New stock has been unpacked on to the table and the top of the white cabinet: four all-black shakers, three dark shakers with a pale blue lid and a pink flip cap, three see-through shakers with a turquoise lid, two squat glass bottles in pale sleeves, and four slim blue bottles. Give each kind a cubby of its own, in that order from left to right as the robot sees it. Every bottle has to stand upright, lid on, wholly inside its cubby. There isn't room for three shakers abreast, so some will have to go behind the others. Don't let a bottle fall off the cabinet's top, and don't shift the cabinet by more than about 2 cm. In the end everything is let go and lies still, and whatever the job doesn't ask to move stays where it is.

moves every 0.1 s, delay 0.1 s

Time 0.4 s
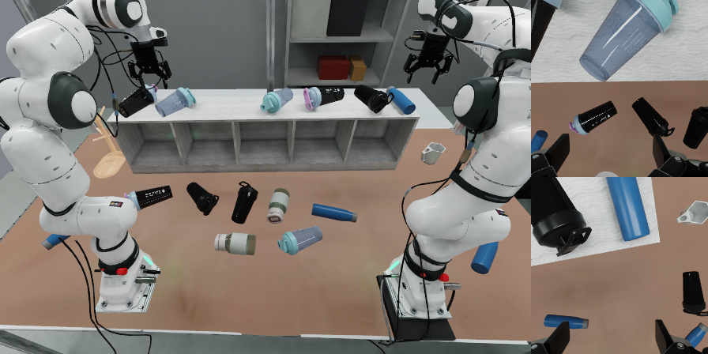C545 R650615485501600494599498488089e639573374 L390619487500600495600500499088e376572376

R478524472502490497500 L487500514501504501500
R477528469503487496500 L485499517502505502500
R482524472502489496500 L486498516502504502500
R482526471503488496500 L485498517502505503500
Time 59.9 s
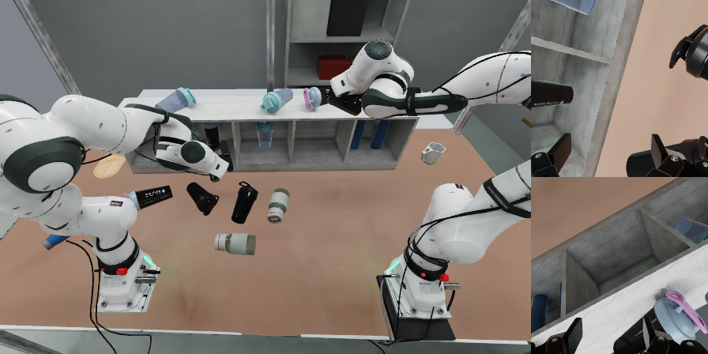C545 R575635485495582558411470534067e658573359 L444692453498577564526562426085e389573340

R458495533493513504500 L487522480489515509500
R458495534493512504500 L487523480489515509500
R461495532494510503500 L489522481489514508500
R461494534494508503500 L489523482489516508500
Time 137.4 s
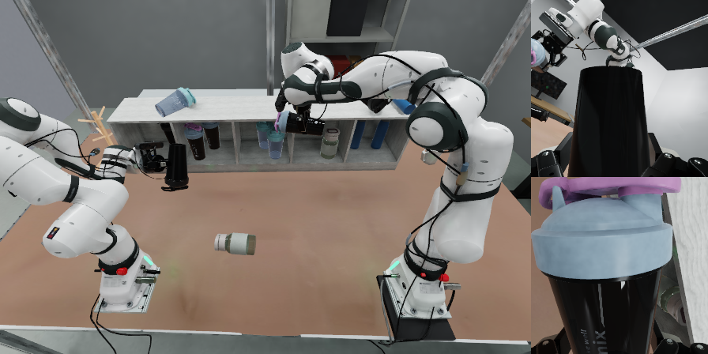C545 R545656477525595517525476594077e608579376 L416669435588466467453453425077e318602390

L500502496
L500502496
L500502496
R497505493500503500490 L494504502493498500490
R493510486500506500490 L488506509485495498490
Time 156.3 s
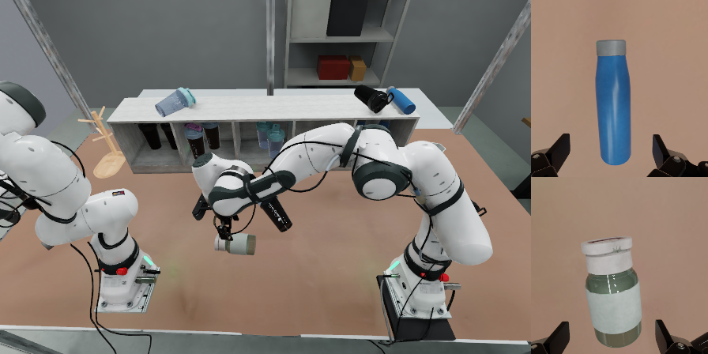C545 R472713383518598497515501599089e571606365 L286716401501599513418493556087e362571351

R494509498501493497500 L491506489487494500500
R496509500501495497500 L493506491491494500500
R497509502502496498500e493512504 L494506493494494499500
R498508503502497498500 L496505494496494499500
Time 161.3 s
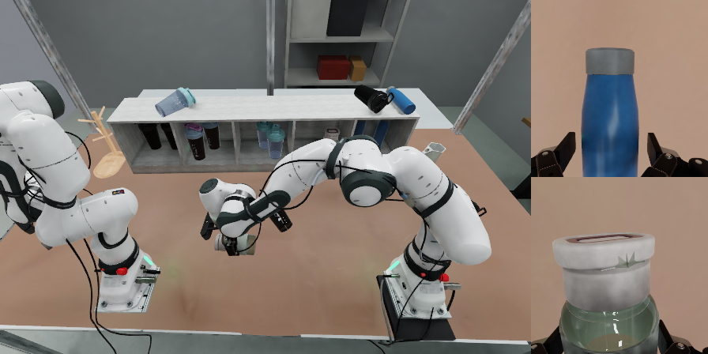C545 R475737381521598498508500600089e566614367 L284740399500600500415500553078e347579383

R500499500501500500460 L501499500500500500460
R500500500501500500460 L501499500500500500460
R500499500501500500460 L501500500500500500460
R500499500501500500460 L501500500500500500460
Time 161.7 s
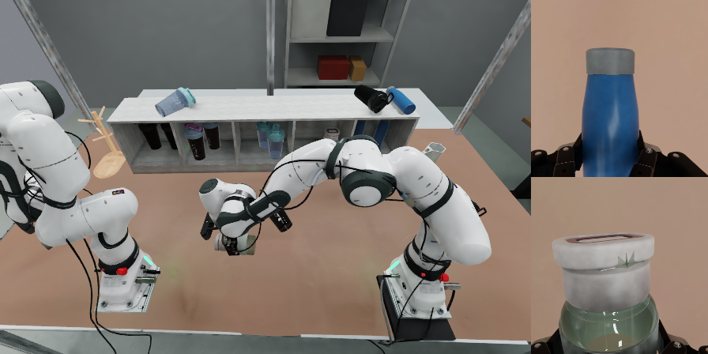C545 R475737381521598498508500600086e566614367 L284740399500600501415500553052e347579383

L501500500500500500460
hold
hold
hold
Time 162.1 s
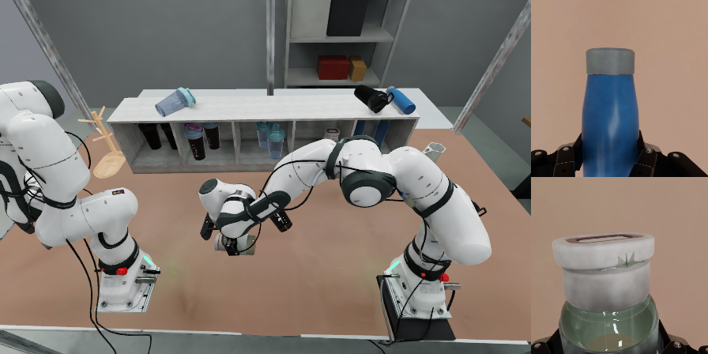C545 R475737381521598499508500600086e566614367 L284740399500600501415500553052e347579383

hold
R500490500 L501492500
R500480500 L501484500
R500463500499501501490 L502470500
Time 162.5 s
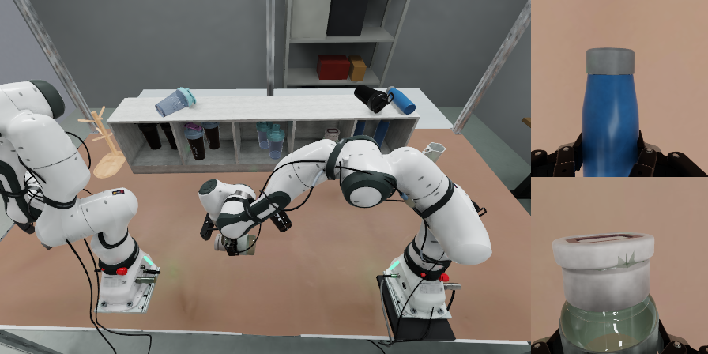C545 R475737381521598499508499600086e566614366 L284740399500600500415500553052e347579382

R501446500499502502490 L504457501
R511439498498505505490 L516457510501503497490
R522437495497507508490 L528462516502508496490
R529447493496508508490 L534472518502510495490
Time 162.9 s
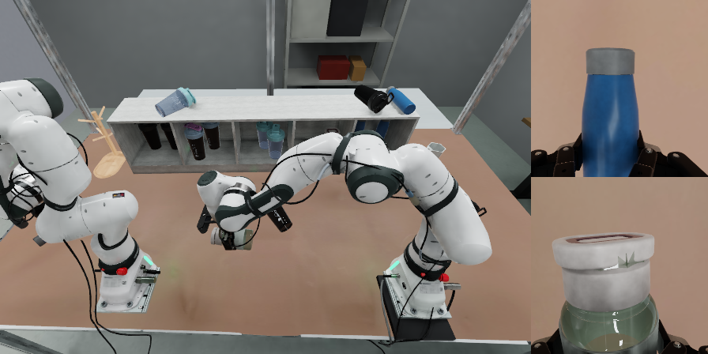C545 R472726382516599500510498599086e570608366 L282732399499600497418501557052e351576377

R537455492496508509490 L541480520501511496490
R542460491496508510490 L544485521500511496490
R541465491497507509490 L544487522499510497490
R545466492498507510490 L546487523499510497490
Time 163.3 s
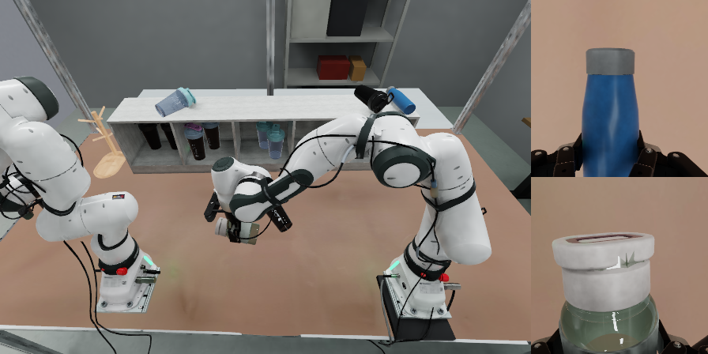C545 R479714382507600500517499599086e581594365 L291728405502600497426503567052e356573368

R547465492498507510490 L546487524499511498490
R547465493499507510490 L545487522500510498490
R549465495500507510490 L544488521500510498490
R550464497501507511490 L543488519500510499490
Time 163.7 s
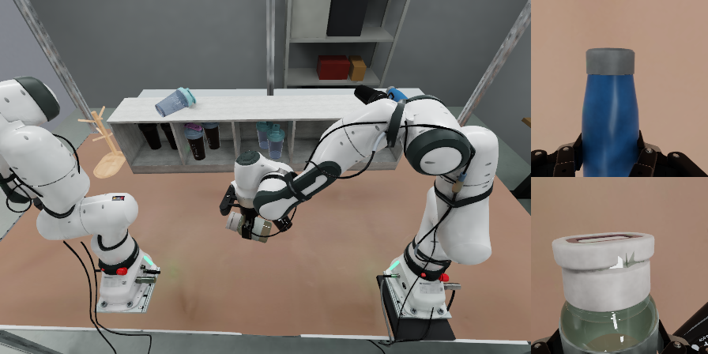C545 R490707381497600501522500597086e595583362 L303727412503600495435506576052e358572365

R550465499502507511490 L543489519500510499490
R539471499501505508490 L533489513500507499490
R539472502503505508490 L534490512499507499490
R538471506505505509490 L535490512499508499490
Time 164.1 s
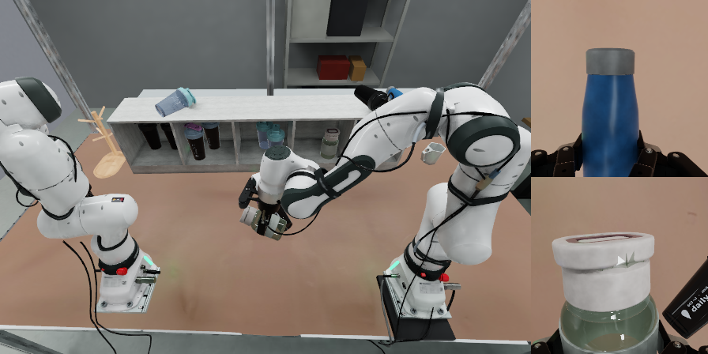C545 R503700381489599503529500596086e611575360 L314726419504600495444506583052e361571363

R541470509507505510490 L540490514499509500490
R534474507506504508490 L532490511499507500490
R535472511507504508490 L533491510499507500490
R536471517509505509490 L534491510499508500490
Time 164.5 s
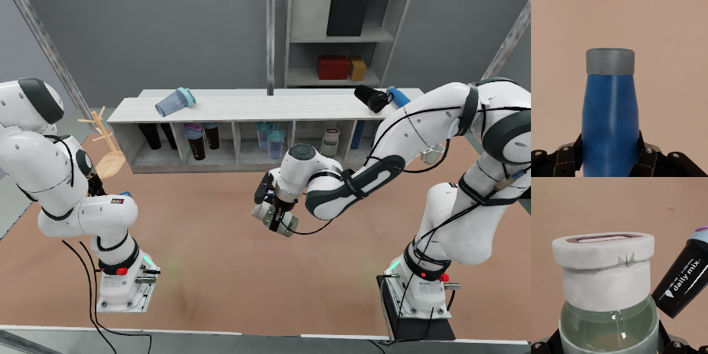C545 R513695383482598510533497594086e625571357 L323726423504600494453507588052e362571363

R538470522510506510490 L539491512499510500490
R530474517508505508490 L532491508499507500490
R530474520510506508490e548501475 L535491508499508500490
R529474525512507508490 L537492508500509499490
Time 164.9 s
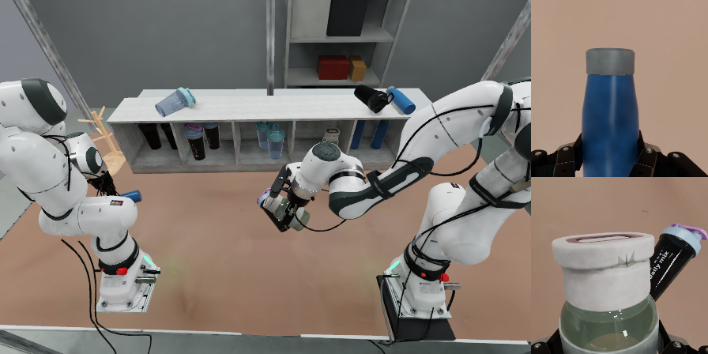C545 R522690388477595518539492592086e638570354 L332726428504600493462508592052e364571364

R530474532514508508490 L542492510500510499490
R530476539516509508490 L547492510500512499490e511498489
R529477543517509508490 L550493510500513499490e511498491
R525479543516509507490 L548493509500512499490
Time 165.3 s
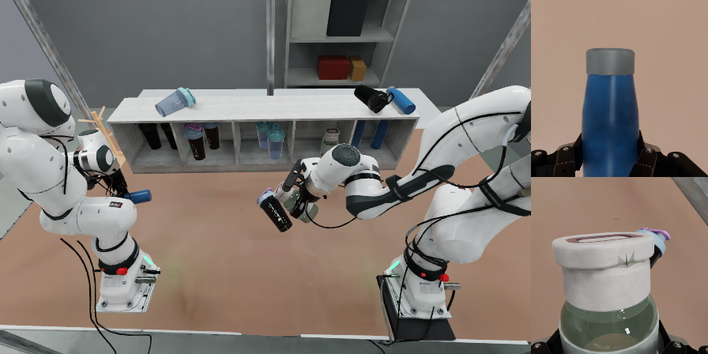C545 R531687396473591532547483587086e646571348 L344726432503600492475509596052e365571365

R522482544516509507490 L547494507500513499490
R518484546516510506490 L547494505500514498490
R515485544515509505490 L546495504500514498490
R513487543514509505490 L547496502500515498490
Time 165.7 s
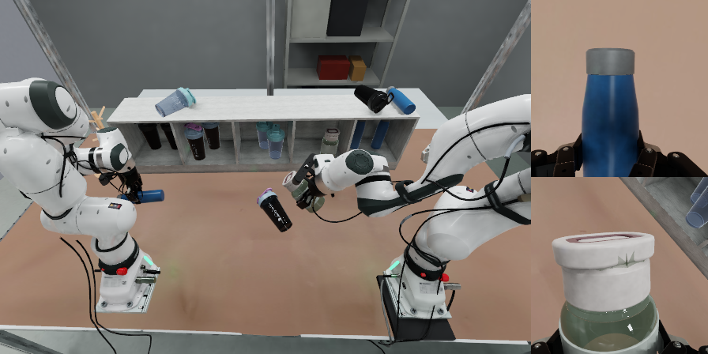C545 R538685408472584547556475579086e647572340 L358726435502600491489509599052e368571366

R510488543514509504490 L547496501500516498490
R508488539513508504490 L544497500500515499490
R507489538512508504490 L545497498500515499490
R504488538512507504490 L546498497500516499490
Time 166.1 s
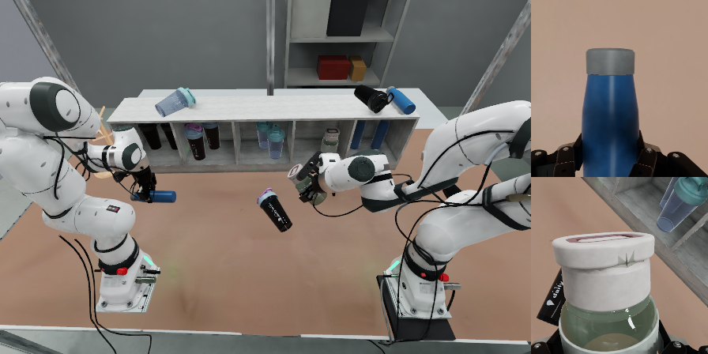C545 R543687418474578557563469571086e640572334 L371726436502600491505509599052e371571366

R501486537511507503490 L544499496500515499490
R499486538511507503490e470505488 L545499494500515499490
R498485538512506503490 L545500493500515499490
R496486536511506504490 L543500493500515499490
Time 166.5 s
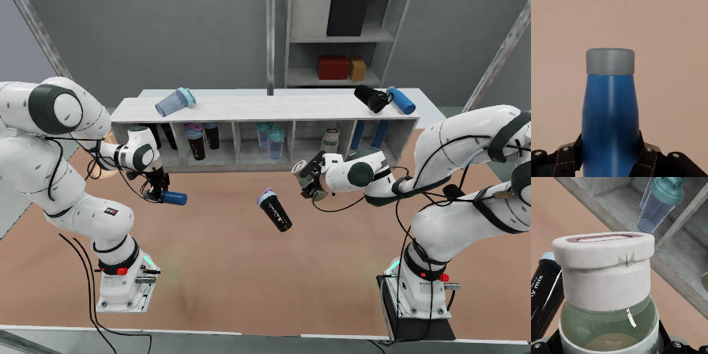C545 R546688426477573564569465564086e631573331 L385726435501600491521509597052e373570367

R496489539511507504490 L543500492500515499490
R496490541511507504490 L544501492501515499490
R494491541510507504490e480498521 L542501492501514499490
R494494547511508505490e486494537 L543501491501514499490
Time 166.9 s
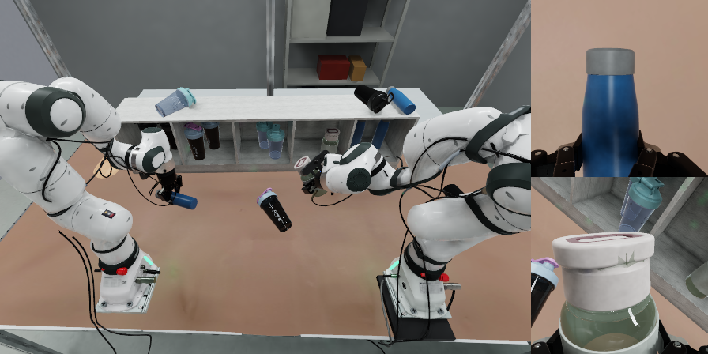C545 R550690435480567572574462556086e623574332 L399726433501600491536508593052e376570366

R493498551511509506490 L544501491500514500490
R492501552511510507490 L542501491500514500490
R491505554510510508490 L543500492500513500490
R491507555509510509490 L543500493501512499490
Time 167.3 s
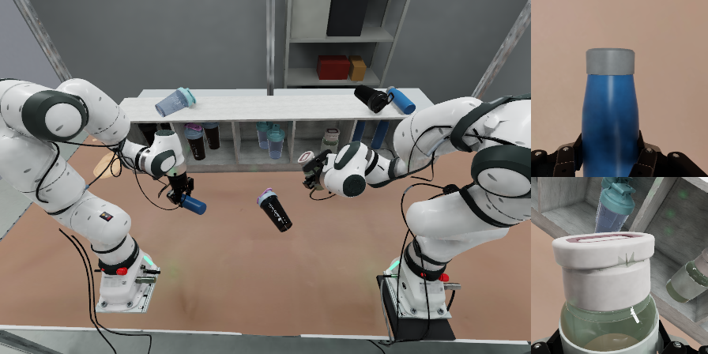C545 R553692446486558580580459544086e620573341 L411726429500600492550507586052e378570366

R492509556509510510490 L544500493501512499490
R490505545507508508490 L533500496500509499490
R491506545507508509490 L533500495500509500490
R492505547508508511490 L535499495500509500490
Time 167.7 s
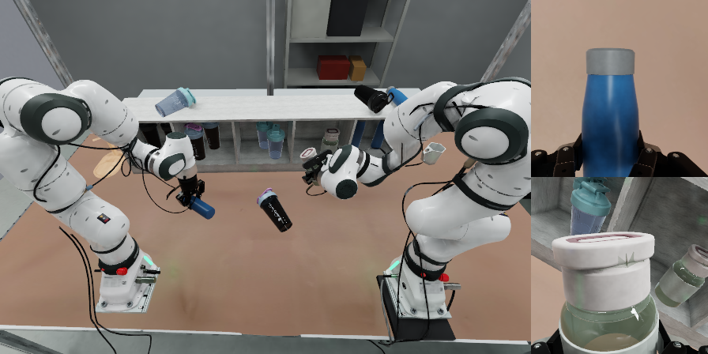C545 R556697458490551585586461533086e621572361 L422725425500600493560506580052e381571366

R495505552510510512490 L541499493500511500490
R494502542508508510490 L533499495500508500490
R496505543508508511490 L536499493500508500490
R498505546509508514490 L538499491500509500490
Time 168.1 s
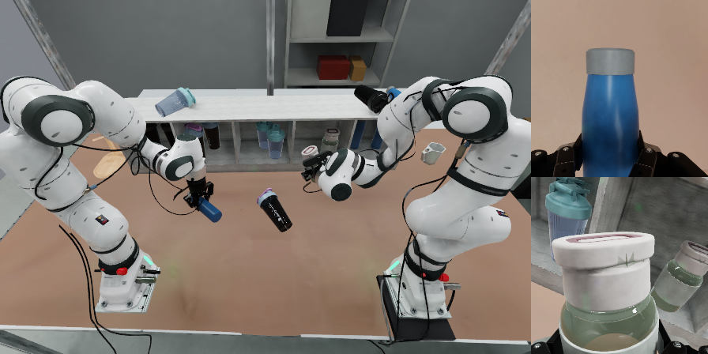C545 R557701467493545589591467524086e624575379 L432725423500600494568505573052e383571366

R500503548510508515490 L541499490500509500490
R500504546510507516490 L546499488501510500490
R499502542510506516490 L545499489501510500490
R497499537510505515490 L541499490501509501490
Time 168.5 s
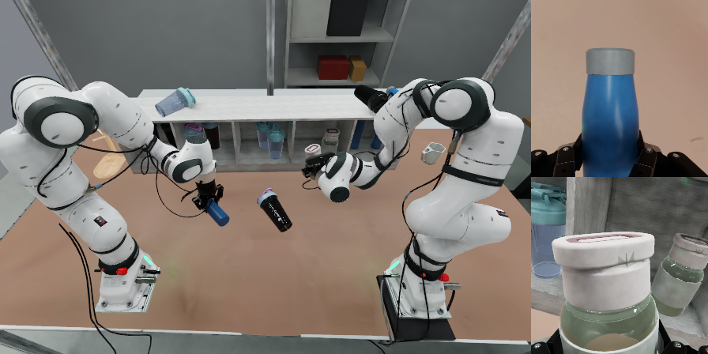C545 R560706477492538592596478517086e627581394 L443724419500600495576503565052e386572367

R495495530509505512490 L532500494501506501490
R493490525509504511490 L526501496502505501490
R492486522509502510490 L521503498503504502490
R492484520509502509490 L519503499503504502490
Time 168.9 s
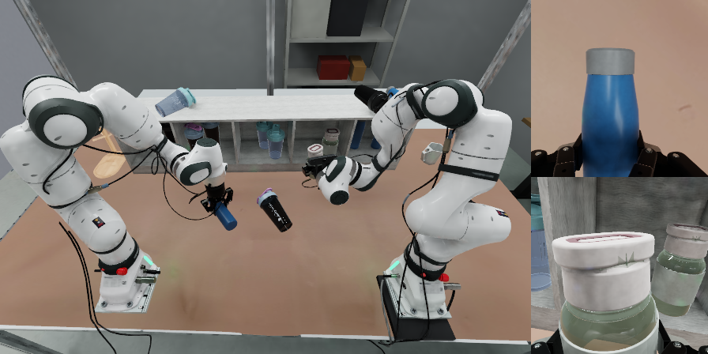C545 R561710483491533594598488513086e629587403 L452724415501600496582502557052e389572368

R494483519509502508490 L518503500503504501490
R495483518508502507490 L516503501503503501490
R495484518508502507490 L514502502503503501490
R495484518508502506490e508509512 L513502502503502501490
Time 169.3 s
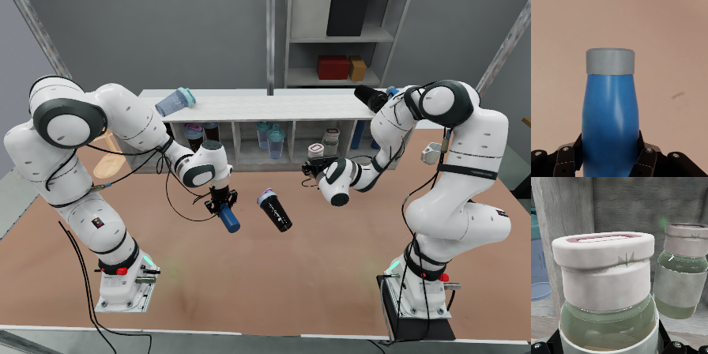C545 R560710485489529595599494513086e629589405 L457725414501600497585501553052e391573370

R495484518508502506490e509510513 L513502502503502501490
R496485517507502506490 L513502502503502501490
R497485516506502505490 L510501502503501501490
R498484515505502504490 L508501503
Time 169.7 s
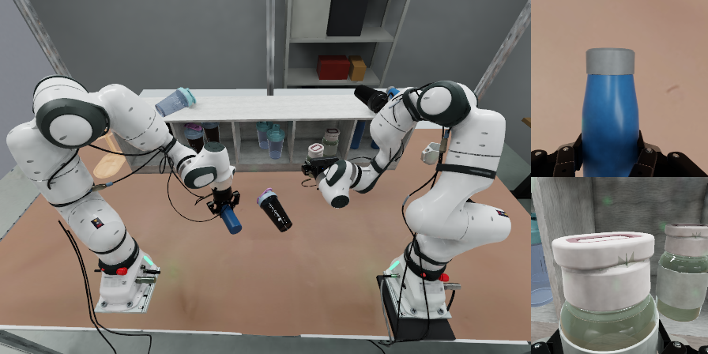C545 R560710486488526596599498513086e630591407 L459725413501600498587500550052e392573370

R498482515505502503490 L506501504
R498481514505503503490 L505500504
R498483512505502502490 L504500504
R498490507503501501490 L504500504
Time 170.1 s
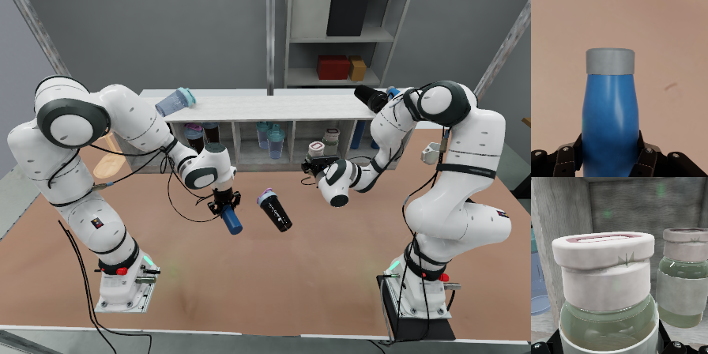C545 R560708488488522597599500512086e631591408 L460725413501600499587500549052e393573370

R499497503 L504500503
L503501502
L502501501
hold
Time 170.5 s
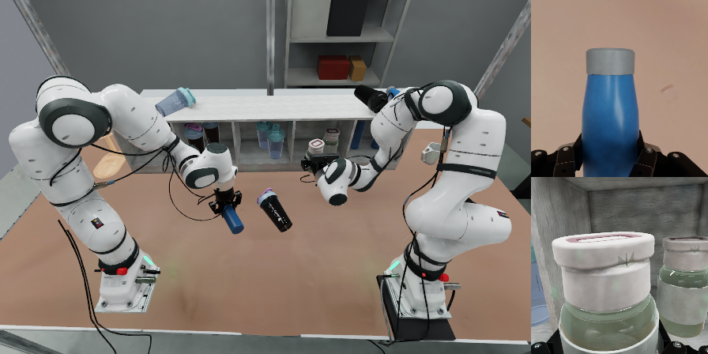C545 R559706489489520597599501511086e631592409 L461725414500600500587500550052e393574371

hold
hold
hold
hold
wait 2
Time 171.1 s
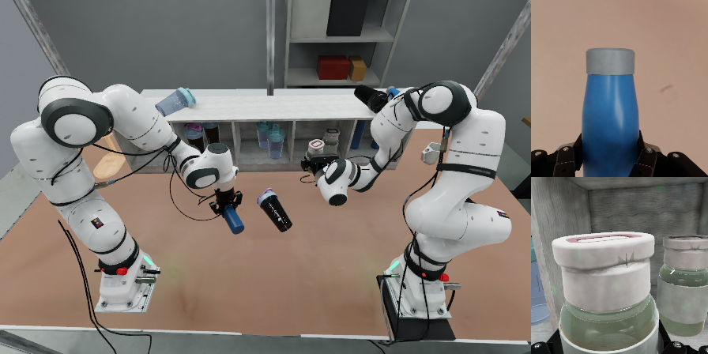C545 R559706489489521597599500511086e631592409 L461726414500600500586500550052e393574372

hold
hold
R498500514 L499504500
R495500529 L499510500
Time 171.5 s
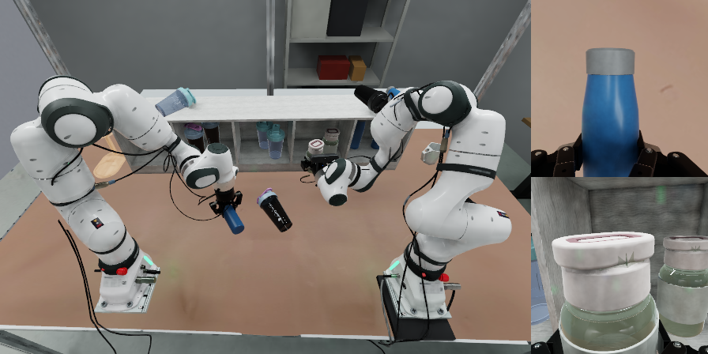C545 R559706490489520597599500511086e632592409 L461726414500600500586500550052e394574372

R495502528 L499510500
R495506536 L500514500
R494510539 L500515501
R494511540497500500490 L500515502
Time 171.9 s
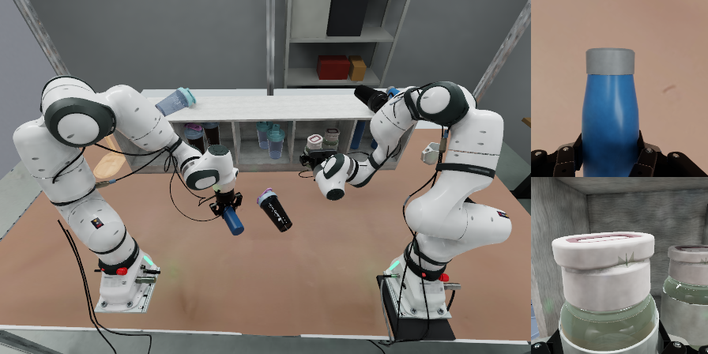C545 R558704498489518598599500511086e632594411 L461728413499600500587500550052e395574373

R493511544 L500516503
R492511543 L500516503
R492511539 L501515504
R492511528 L501512503
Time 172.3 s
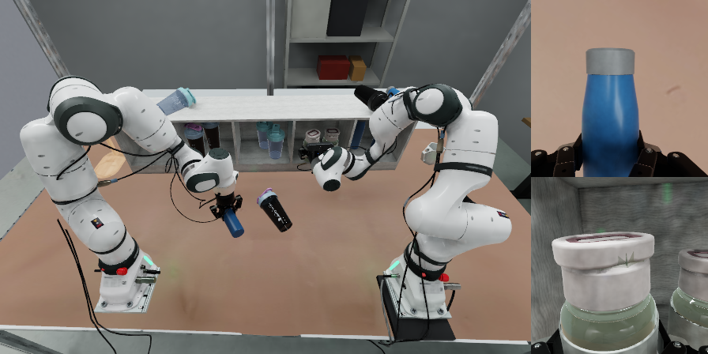C545 R557705511490519598599500510086e634599416 L461731413499600500587500550052e397576376

R492512523 L502512503
R492512518 L502512503
R492511516 L502512503
R492511515 L502511503
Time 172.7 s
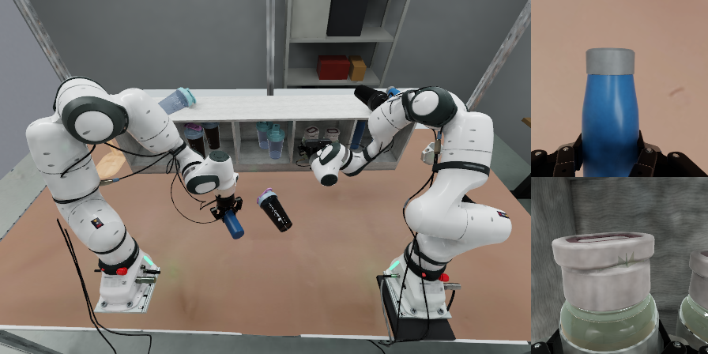C545 R557706518491519598600500509086e635603419 L461734413499600500587500550052e398577378

R492509510e487504502 L502509503
R492510507e485502500 L502509503
R492510504 L502510503
R492509502 L501510503
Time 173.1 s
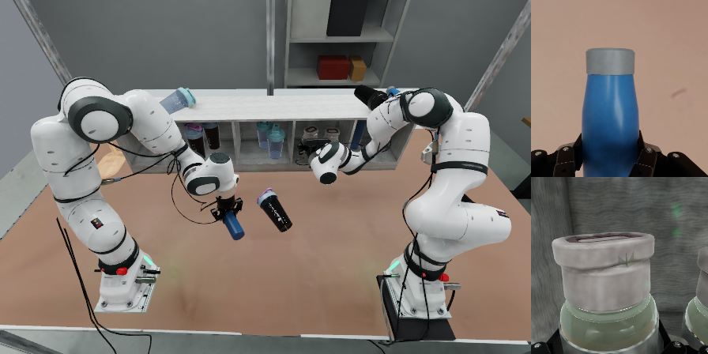C545 R557708522491520598600499510086e634605421 L461736413499600500587500550052e400578380

R494510501 L501510503
R495513500 L501511503
R496513500 L501510503
R495511500 L502508502
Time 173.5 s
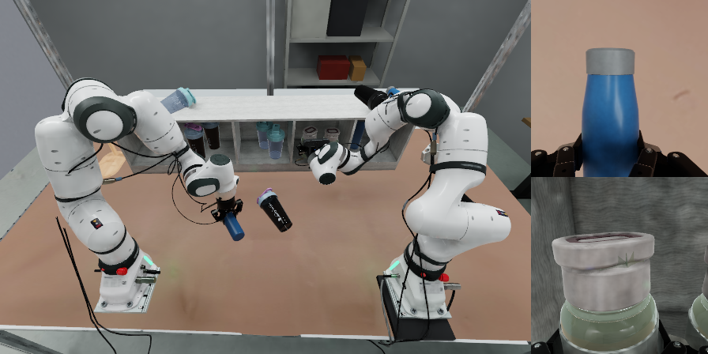C545 R556709522491520598599498510086e632606421 L461738414499600500587500550052e401579381

R495508500e489500499 L502505502
R494505500e489499498 L502504502
R494504500 L501503503
R495504499499498502490 L501502503
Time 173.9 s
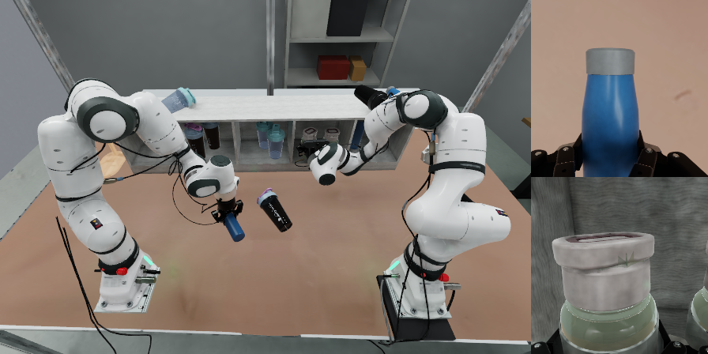C545 R556711522491520598599498510086e632607421 L461739413499600500587500550052e402579382

R496503498 L500502502
R497503497 L500502501
R497503496
R498503496
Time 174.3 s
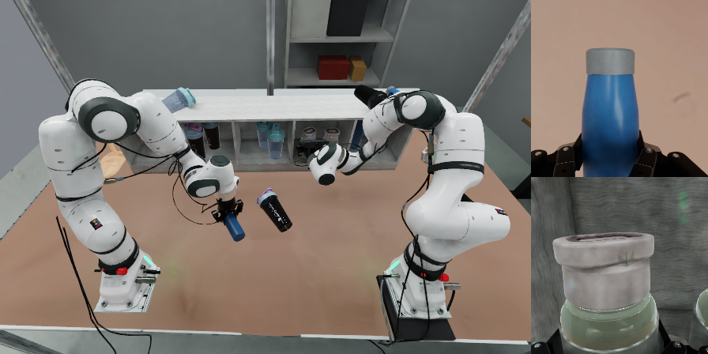C545 R556711523490519598599499510086e630607421 L461740414500600500586500550052e402580382

R498503496
R498503496
R498503496
R499503496
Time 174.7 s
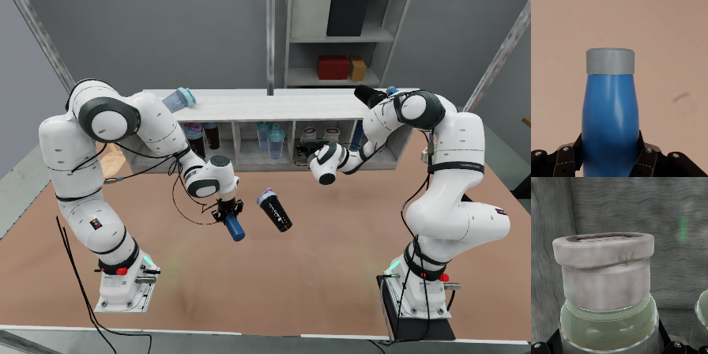C545 R555711523489520597599500511086e630606421 L461740414500600500586500550052e403580382

R499503496
R499503497
R500503497
R500503497
R500503497
R500503497
R500503497
R500503497
R500503497
R500503497499500500514 L500501500500500500525
R500503497 L500501500500500500525
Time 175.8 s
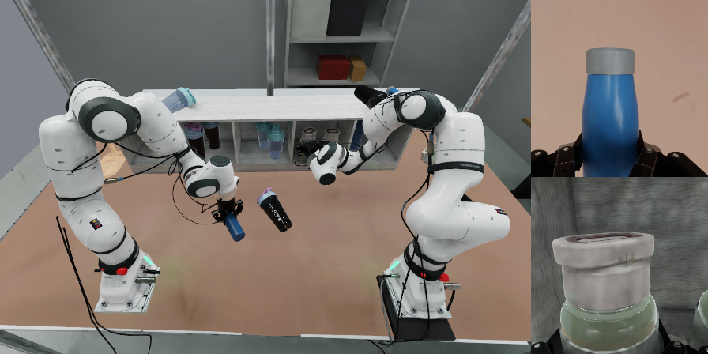C545 R555711523489520597599500512086e630606421 L461740414500600500586500550052e403580383

R500503497 L500501500500500500525
R500503497 L500500500500500500520
R503497503 L501499501500500500507
R504494507 L501497501
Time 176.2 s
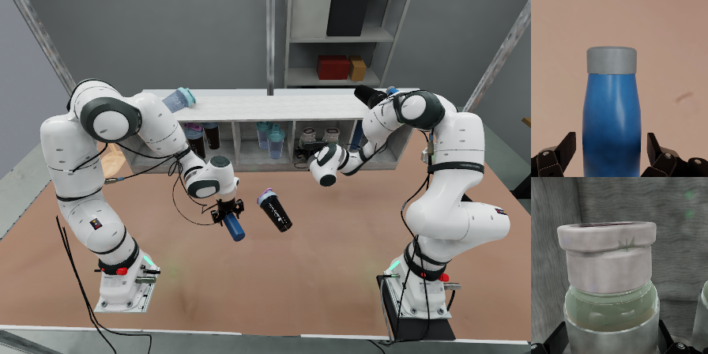C545 R554713520487522597599500513089e630606421 L461741414500600500587500550077e403580383

R504493508 L501497501
R504493508 L500497500
R504493508 L499498500
R504494507 L499498500
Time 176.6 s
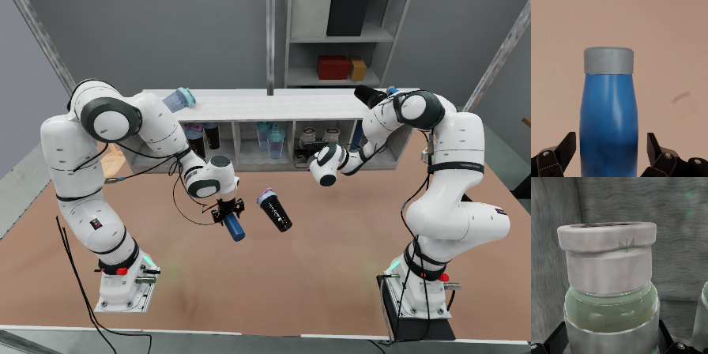C545 R554713521487522597599500513089e629606421 L461741414500600500586500550077e403580383

R504496504 L499498500
R504499502 L499498500
R505500489 L499493499
R505501476 L499488499
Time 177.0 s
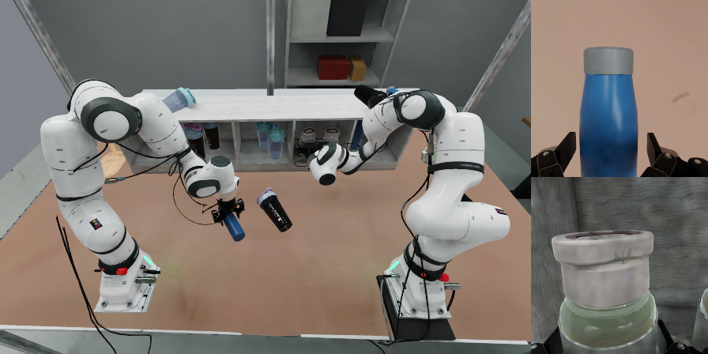C545 R555711522488521597599500512089e630606421 L461741414500600500586500550077e403580383

R507499461 L498485499
R508496449 L498481499
R509494452 L497481498
R511487452 L496480498
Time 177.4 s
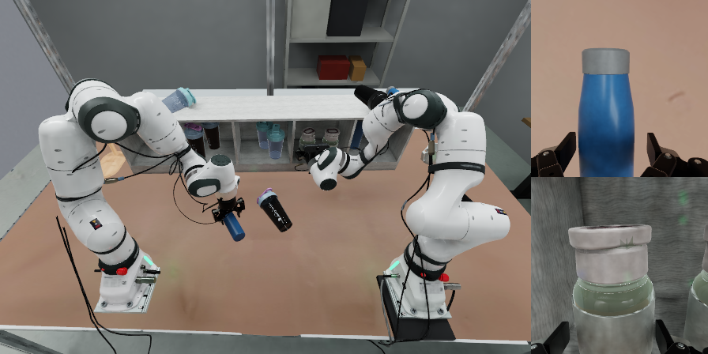C545 R555712514488520597599500512089e629604419 L462739415500600501587499550077e402579382

R513481452499502499500 L495480497
R513477450 L494480497
R513473453497505492500 L494476497
R514470456495509485500 L493472496
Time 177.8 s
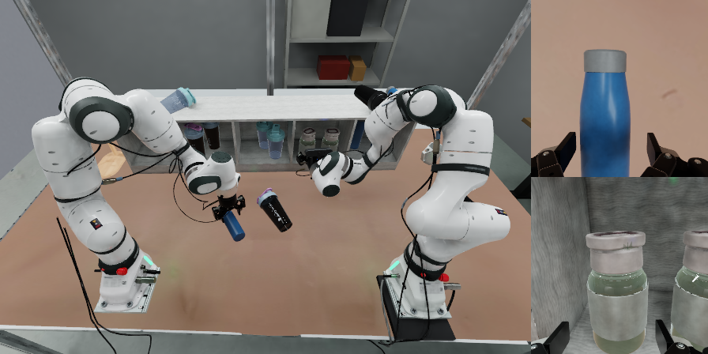C545 R556709502490522597599499511089e629597413 L463735415500600501586499551077e400578379

R514461464493511480500 L493468496
R511454468492510479500 L493466496
R511450476491509481500 L494469496499499501500
R513448482491508484500 L495472495
